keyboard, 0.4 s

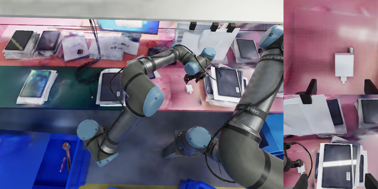R 616 506 499, 4 86 50, 100 0 -8, 88. L 392 913 582, 0 100 1, 99 0 15, 75. Camera 1790, 2 89 46, 100 -2 0

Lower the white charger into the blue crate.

L> d3 f13 x1
